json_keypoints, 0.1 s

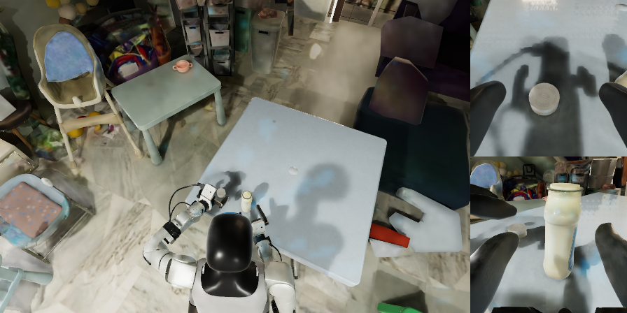R 269 -58 78, 93 37 0, 37 -93 -1, 76. L 361 73 73, 76 -48 -44, -53 -85 0, 77. Camera -125 -22 1077, 56 3 -83, 4 -100 -1
{"right": {"points": [157.7, -101.6, 78.7, 251.7, -12.8, 78.6, 287.0, -102.4, 77.8]}, "left": {"points": [269.3, 130.7, 126.0, 334.9, 32.3, 73.4, 386.5, 114.7, 73.3]}}

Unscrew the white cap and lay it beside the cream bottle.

{"done": true}
